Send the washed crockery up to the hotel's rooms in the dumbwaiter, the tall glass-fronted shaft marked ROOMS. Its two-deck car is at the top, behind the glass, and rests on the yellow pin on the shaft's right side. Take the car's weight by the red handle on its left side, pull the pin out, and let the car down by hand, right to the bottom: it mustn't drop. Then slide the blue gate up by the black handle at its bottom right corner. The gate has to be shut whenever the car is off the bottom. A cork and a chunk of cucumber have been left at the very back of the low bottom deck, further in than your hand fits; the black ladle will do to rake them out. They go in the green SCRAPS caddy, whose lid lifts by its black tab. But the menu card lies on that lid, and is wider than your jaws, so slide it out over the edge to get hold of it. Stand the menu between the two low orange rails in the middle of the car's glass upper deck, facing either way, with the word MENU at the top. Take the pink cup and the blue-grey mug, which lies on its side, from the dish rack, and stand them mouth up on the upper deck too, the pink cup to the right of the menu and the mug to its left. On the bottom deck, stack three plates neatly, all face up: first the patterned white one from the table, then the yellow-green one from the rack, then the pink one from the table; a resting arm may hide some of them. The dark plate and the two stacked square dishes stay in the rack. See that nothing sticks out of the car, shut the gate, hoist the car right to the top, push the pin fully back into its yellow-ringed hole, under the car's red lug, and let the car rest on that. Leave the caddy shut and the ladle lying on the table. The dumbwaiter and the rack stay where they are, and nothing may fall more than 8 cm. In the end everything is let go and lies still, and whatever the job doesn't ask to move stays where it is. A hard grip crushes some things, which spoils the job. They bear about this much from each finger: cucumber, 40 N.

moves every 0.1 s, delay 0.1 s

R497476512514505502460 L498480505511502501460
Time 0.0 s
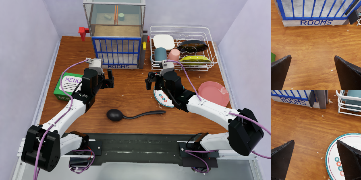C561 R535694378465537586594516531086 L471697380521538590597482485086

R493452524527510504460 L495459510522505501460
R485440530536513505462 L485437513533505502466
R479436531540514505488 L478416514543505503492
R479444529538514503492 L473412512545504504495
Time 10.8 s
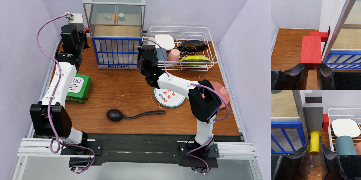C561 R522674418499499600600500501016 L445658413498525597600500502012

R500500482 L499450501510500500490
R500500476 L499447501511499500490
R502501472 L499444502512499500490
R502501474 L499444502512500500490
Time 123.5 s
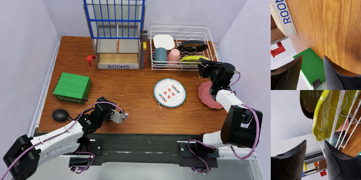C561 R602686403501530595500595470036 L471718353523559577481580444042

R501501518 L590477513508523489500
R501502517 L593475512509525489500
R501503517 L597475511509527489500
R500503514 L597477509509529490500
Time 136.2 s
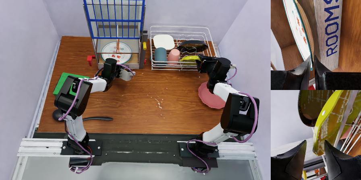C561 R602689412501530595500595470036 L477714416522548585487588454005

L508502512502504499496
L507503509501504499495
L507502506501504499496
L506501503500504500496
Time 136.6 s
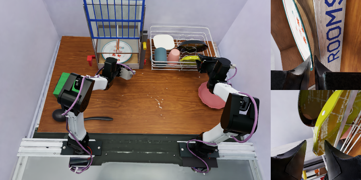C561 R602689412501530595500595470036 L477715419522546586487589455005

L506501502500504500496
L506501501499504499495
L506501501499503499495
L506501501499503499495
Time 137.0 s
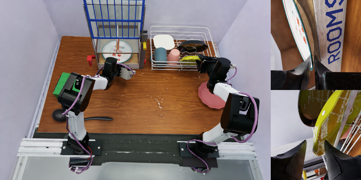C561 R602689412501530595500595470036 L477715420523546586487589456005

L506501501499503500496
L504501500
L503501499
hold
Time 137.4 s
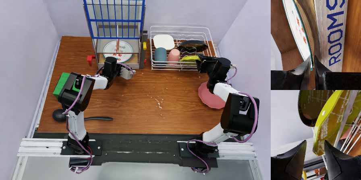C561 R602689412501530595500595470036 L478715420525546585487589456005

hold
hold
hold
R500500500500500500465 L500501499500500500525
R500500500500500500465 L500501499500500500525
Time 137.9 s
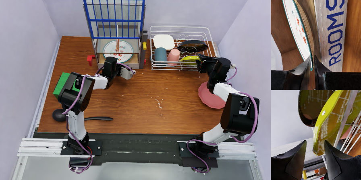C561 R602689412501530595500595470030 L478715420525546585486589456006

R500500500500500500477 L500501499500500500522
L499504497
L499505497
L499505497
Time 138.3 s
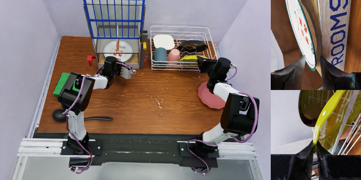C561 R602689413502530596501596470004 L479714421525545586486589457029

L499505497
L499505497
L499505497
L499505497
L499505497
L498504494
L497503491
R500502501497500501497 L495500486
R500504501495500502497 L494497481
R500498504494500502497 L493494475497499501500
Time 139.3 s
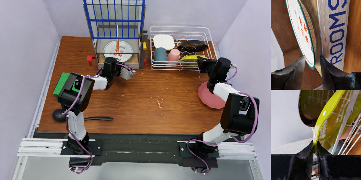C561 R602688413501530595500595470004 L478714418525545586486589457029

R499492505494500502497 L493491473
R499479503494500501497 L493493466496501501500
R498467501495499500497 L493494461495502501500
R498449494496499499497 L496493456493504503500
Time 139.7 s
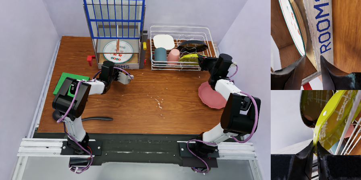C561 R603685415501537593497593464004 L474715408524550583484586452029

R497434486 L501492453491507504500
R495424480501496495497 L507487453490510505500
R493423476502494491497 L510486453488513505500
R488433471503486481497 L510486452487514507500
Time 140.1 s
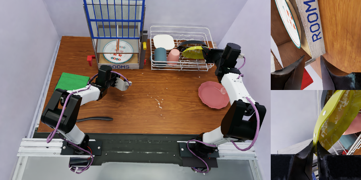C561 R602663413500535594497594465005 L474710396528556578479582448029

R483444466504480471497 L510489449485515508500
R476476459503472461497 L510490447485516509500
R471501454503467454497 L510487446485516509500
R467519453505463450497 L510481447486516509500
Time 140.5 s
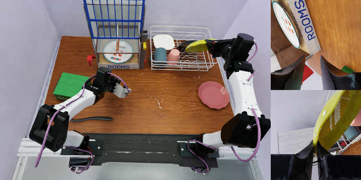C561 R597650405492533594523593470005 L476707383533566568468575442029

R466529455507461448497 L511475448487516509500
R463537456511460448497 L510474447487517509500
R462539457514458449497 L508475445486517510500
R463539457519458451497 L507477444486516510500
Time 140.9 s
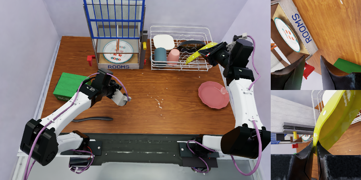C561 R587657392474536590566574489005 L479699369537575555455566440029

R464535459523458452497 L507477443486516510500
R464535462526458454497 L507477444487517510500
R464533466529457455497 L507476445487517510500
R464532470532457456497 L514479451489520509500
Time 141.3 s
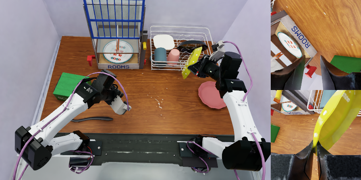C561 R575669378455539580586542528004 L483691355538583541440556442029

R464532473534457458497 L521483457491522508500
R463532475536457459497 L518501471490519509500
R462531478538457461497 L512517483489514510500
R460530481540456464497 L504518492492508508500
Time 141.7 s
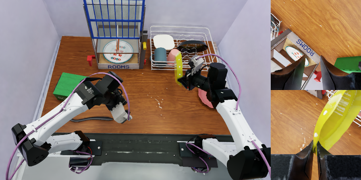C561 R561683366436543564569496572004 L489688344537589526426545451029

R459530483541456466497 L502509494495505504500
R457529485544456469497 L501501495498504501500
R455527486546455472497 L500500495498503501500
R455529487548455476497 L500500495498503501500
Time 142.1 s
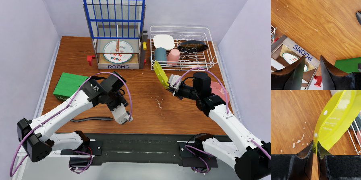C561 R547694358424546546526456586004 L490690344536591523423542452029

R455530488548455479497 L500500495498503501500
R457537485545456483497 L500500496
R457539480542456486497 L500499497
R465536480534462490497 L501498499
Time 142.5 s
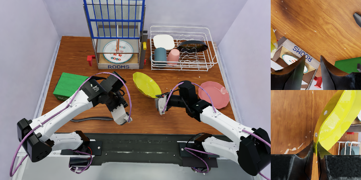C561 R536706353418549530485432572004 L490691343535591520422541453029

R471532481527468493497 L501498500
R481515490520478497497 L501497501
R488504495514486500497 L502497502
R494497497510491502497 L501498501
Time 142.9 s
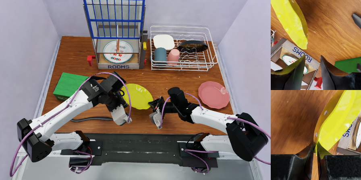C561 R529717348417553516460423549004 L490690343535592520421540453029

R496497497507493503497
R496499496505494502497
R497500495504495502497
R499502495503496501497
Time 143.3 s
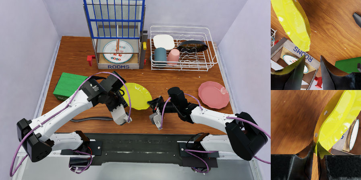C561 R528715348416551516460420545004 L490690343535591520422541453029

R500503496501497501497
R500502498
hold
hold
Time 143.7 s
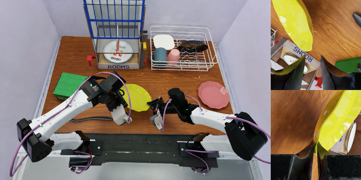C561 R528716347414550514459419541004 L490690343535591520422541453029

hold
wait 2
L502506501499500501507
L503512501497500502507
L503511501498500502505
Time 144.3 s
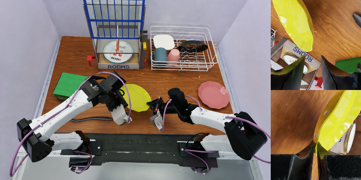C561 R527716347414550514459418541004 L490691343535592519421540453035

L503509500
L501505499
L500505499
L499505499
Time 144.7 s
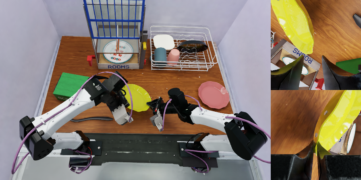C561 R527716347414550514459418541004 L491691343534592519421539453036

L499505499
L499504499
L499502500
L506503507500499498500
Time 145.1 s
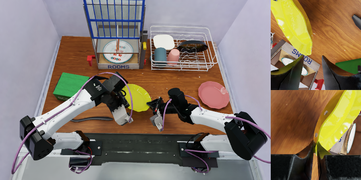C561 R527716347414550514459418541004 L491693343534592518420538453036

L513504513501498497500
L515515513
L514526511499499499500
L509528505498499501500
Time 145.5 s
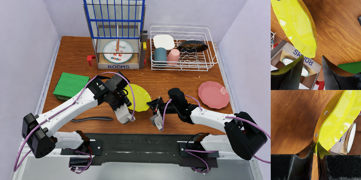C561 R528716347414550514459419541004 L493697346534592519421539452036

L507524503498500501500
L506513502
L504505502
L503501502
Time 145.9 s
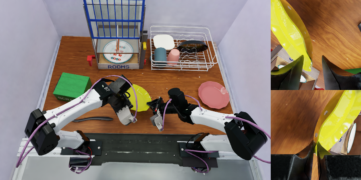C561 R528716347414550514459419542004 L495703346533593517421537452036

L502500501
hold
hold
hold
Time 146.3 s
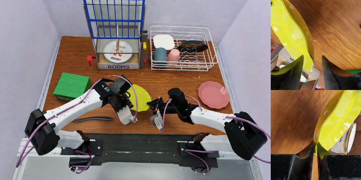C561 R528716347414550514459419542004 L495703346534593517421538452036

L501501500499500500464
L501500499499500500464
L501500500499500500477
L500499500
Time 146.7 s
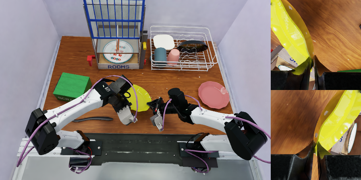C561 R528716347415550513459419542004 L495703346533593517421537452005

hold
hold
hold
hold
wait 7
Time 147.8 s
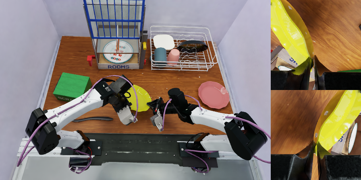C561 R528716347415550513459419542004 L495703346533593516421537452005

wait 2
R500499501501500500527
R500499501501500500527
R500499500501500500523
L501498502
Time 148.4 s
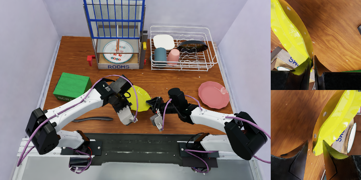C561 R528716347414550514460418541030 L495703345533593515421536450005

L500498503
R500501498 L500498503
L500499503
R500501498 L500499503
L500499503
L500499503
L500499503
L500499502
L500499502
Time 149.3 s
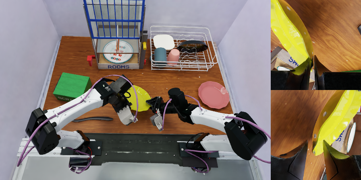C561 R528716347414550514460418541030 L495703346533593515421536450005

R509504491497498497500
R517506483493496495500
R531503483492500493500
R542500486490504493500
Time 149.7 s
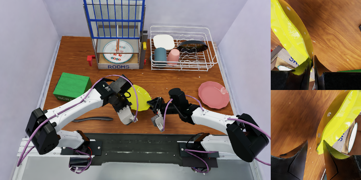C561 R530716346416552513457420542030 L495703346533593516421537451005

R554498494489516490500 L497498509505492498496
R562498499488525487500 L494496519509485497496
R566501501486536484500 L489497524512477496496
R569503504485545482500 L483501524512472495496
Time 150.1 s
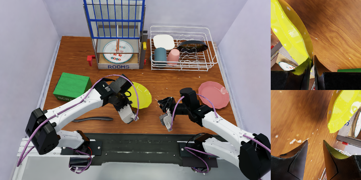C561 R545713346423559524459425552030 L495702349534591523424541449005

R569503506486552482500 L479505522512470494496
R571502508488557483500 L478505523512469492496
R572501509492559485500 L480503524513469490496
R572498509496560486500 L481502525514469488496
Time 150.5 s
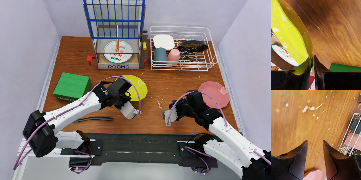C561 R566714347455575549479438576030 L490703356529586543443551436005

R572494510502561488500 L482501526514469487496
R570491511506561488500 L482500527515470486496
R569489514512561489500 L482502528514472487496
R569488515516560489500 L483505528513475488496
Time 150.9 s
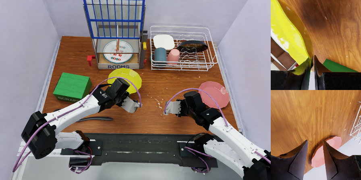C561 R585715349496578562512439578030 L486704363524577559465564431005

R568490514520557488500 L484508528509480491496
R568492513523554488500 L487512527506484493496
R559497507520545489500 L490514522503489496496
R551504501515537489500 L492513517502492498496
